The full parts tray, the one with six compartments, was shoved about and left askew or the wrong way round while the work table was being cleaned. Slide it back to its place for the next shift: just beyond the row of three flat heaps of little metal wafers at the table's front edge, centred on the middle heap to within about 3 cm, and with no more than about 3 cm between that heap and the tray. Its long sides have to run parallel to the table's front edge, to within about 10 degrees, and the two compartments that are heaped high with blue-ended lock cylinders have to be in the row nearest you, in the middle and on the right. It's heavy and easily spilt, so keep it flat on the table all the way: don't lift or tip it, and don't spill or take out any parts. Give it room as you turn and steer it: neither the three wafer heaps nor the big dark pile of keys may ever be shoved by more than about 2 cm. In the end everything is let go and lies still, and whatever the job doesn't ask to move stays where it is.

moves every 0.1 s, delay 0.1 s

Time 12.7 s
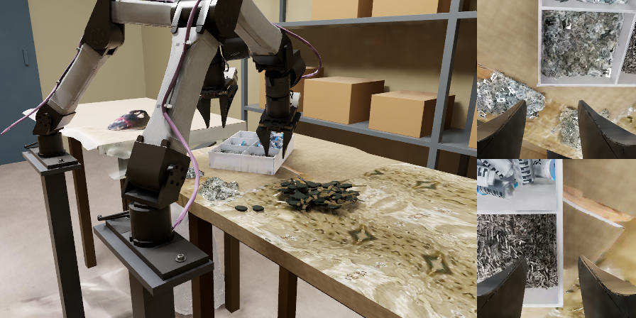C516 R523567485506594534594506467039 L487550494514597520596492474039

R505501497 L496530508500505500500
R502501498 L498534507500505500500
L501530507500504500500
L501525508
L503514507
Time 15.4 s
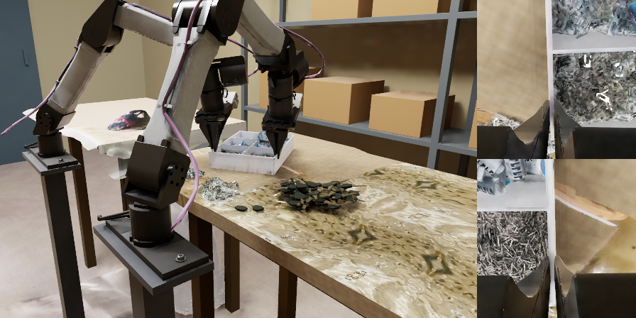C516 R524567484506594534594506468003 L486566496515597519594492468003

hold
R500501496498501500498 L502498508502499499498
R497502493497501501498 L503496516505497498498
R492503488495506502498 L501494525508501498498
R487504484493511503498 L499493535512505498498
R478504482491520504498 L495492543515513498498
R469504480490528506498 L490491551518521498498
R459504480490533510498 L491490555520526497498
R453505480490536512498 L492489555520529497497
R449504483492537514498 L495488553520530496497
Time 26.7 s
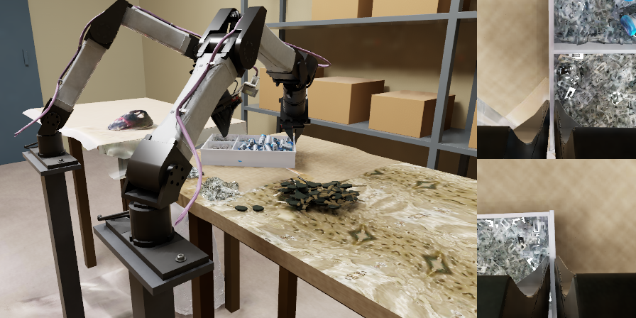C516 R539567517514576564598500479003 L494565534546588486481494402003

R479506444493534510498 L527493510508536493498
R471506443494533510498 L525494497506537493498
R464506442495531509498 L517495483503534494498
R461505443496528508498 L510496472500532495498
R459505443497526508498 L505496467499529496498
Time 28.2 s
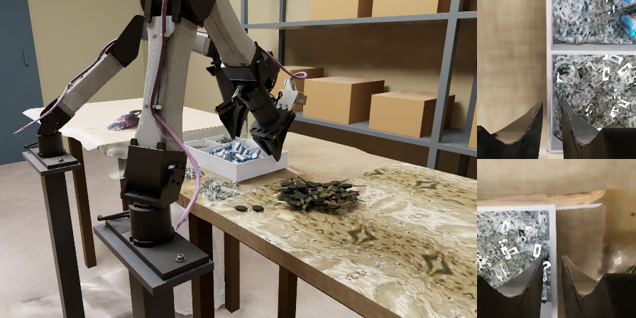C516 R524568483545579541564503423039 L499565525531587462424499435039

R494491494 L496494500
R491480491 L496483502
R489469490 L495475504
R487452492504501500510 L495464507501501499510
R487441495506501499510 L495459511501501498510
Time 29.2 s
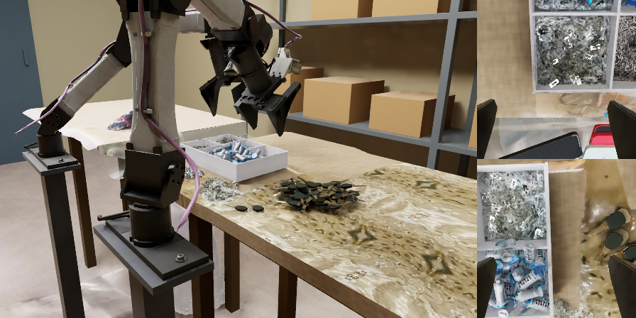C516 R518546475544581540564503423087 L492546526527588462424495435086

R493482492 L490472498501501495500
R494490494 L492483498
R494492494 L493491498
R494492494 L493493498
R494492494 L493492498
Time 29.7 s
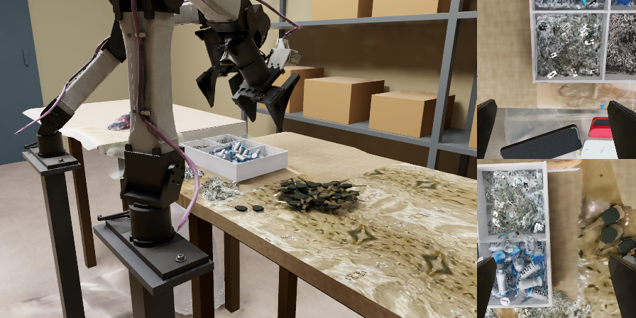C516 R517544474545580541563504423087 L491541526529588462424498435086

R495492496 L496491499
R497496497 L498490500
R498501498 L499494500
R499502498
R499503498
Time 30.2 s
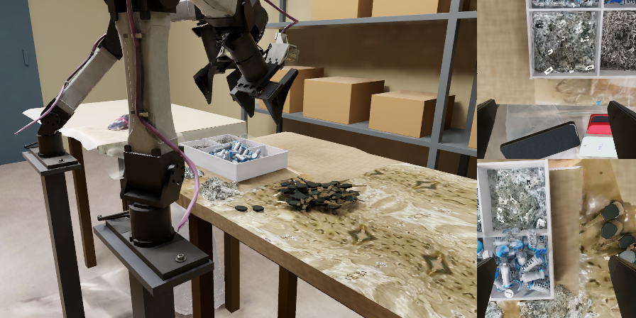C516 R516541473545579542563505422087 L490538525530588462423499436086

R499502499 L500502500
R499502499 L500502500
R499502499 L500502500
R499502499 L500502500
R499502499 L500502500
R499502499 L500502500
R499502499 L500502500
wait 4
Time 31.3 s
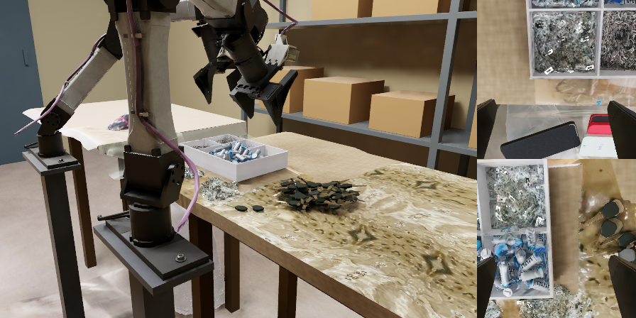C516 R516541473545579541563505422087 L490538525530587462423499436086

hold
hold
hold
hold
hold
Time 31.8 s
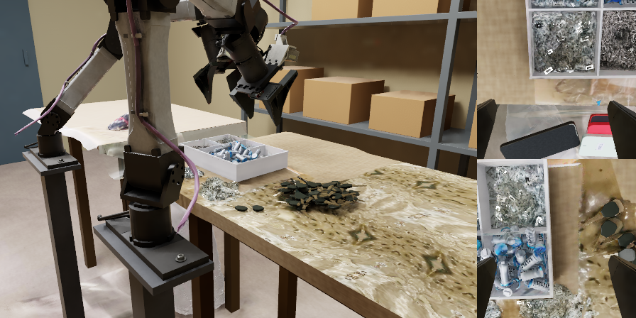C516 R516541473545579541563505422087 L490538525530588462423499436086

hold
hold
hold
hold
hold
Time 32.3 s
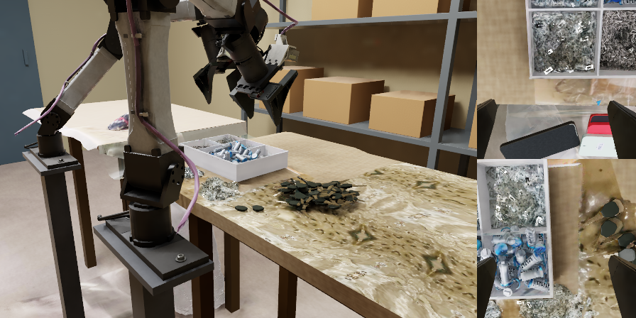C516 R516541473545579541563505422087 L490538525530588462423499436086

done
